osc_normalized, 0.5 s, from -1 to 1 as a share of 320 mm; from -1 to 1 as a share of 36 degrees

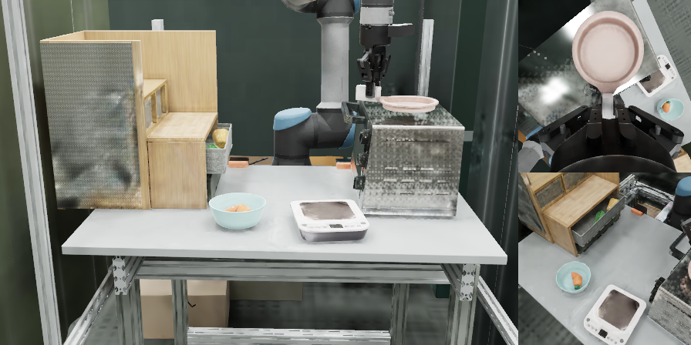R 409 190 273, 0 0 -100, 82 -57 0, 19. Camera 1882 -26 515, -95 -4 -30, -4 100 0

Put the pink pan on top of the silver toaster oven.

[0.001, 0.000, -0.049, 0.000, 0.000, 0.000, 1.00]
